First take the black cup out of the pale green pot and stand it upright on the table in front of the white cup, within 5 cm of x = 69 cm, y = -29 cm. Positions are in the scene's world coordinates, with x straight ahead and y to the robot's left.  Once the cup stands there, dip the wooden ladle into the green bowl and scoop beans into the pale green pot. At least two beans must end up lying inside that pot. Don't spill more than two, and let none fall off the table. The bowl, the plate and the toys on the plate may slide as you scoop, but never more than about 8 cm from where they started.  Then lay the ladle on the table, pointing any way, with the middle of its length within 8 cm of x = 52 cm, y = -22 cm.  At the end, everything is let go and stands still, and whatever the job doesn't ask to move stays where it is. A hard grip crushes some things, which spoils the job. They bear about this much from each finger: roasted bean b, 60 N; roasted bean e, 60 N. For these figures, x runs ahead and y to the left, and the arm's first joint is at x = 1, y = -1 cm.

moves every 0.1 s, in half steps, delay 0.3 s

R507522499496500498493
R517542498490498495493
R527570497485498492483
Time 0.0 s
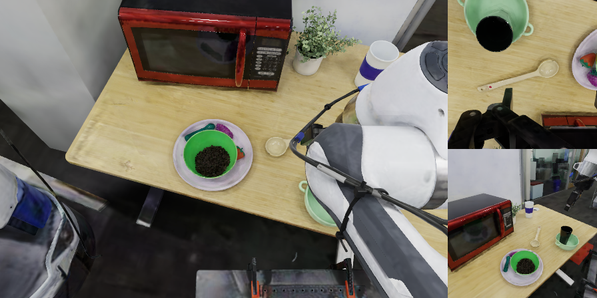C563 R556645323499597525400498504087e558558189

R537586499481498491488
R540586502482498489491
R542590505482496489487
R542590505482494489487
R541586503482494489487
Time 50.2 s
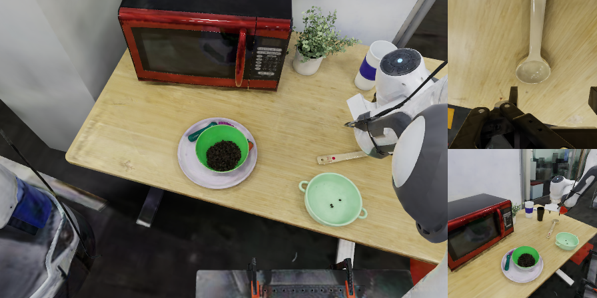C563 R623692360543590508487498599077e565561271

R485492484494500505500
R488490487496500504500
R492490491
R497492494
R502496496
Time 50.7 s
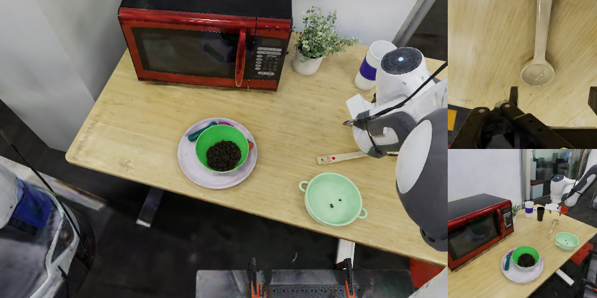C563 R621692358542591506487500599077e565560269

R503500497
R503502500
R501504501
R500502503
R501502504
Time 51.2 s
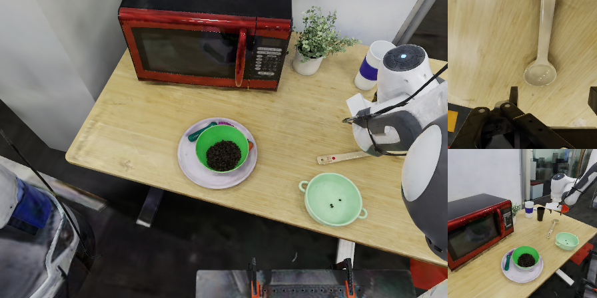C563 R620690357541591505487501599077e565558267

R503502503
R503502503
R503502503
R503502503
R503502503
R503502503
R501502504
R501502504
R501502504
R501502504
R501502504
R501502504
R501502504
R501500504
R501500504
R501498504
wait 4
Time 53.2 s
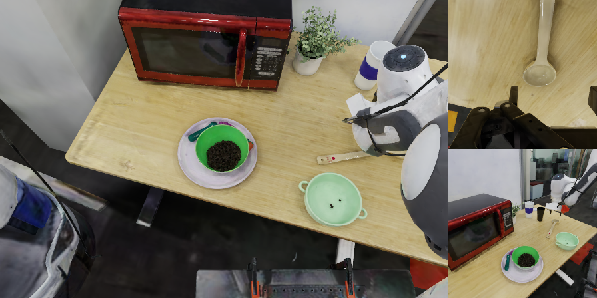C563 R620691357541591505487501599077e565559267

done
